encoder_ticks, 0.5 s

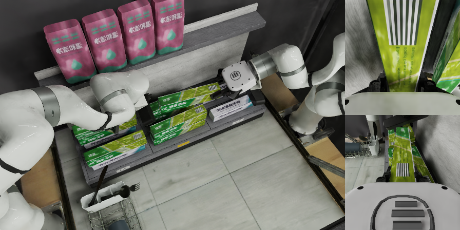R joints -41 -38 16 15 122 31 54, 162 -159 250, 10 92 -39, 99 -11 0, 36. L joints 20 1 1 57 23 78 9, 228 232 195, 24 43 -87, -96 -1 -27, 39. Camera -322 210 1070, 47 -21 -86, -40 -92 1
1578,1612,2228,2219,3438,2402,2659,36,2273,2054,2059,2700,2310,2931,2145,39

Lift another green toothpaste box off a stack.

1578,1612,2228,2219,3438,2402,2659,26,2273,2056,2060,2695,2311,2926,2143,73
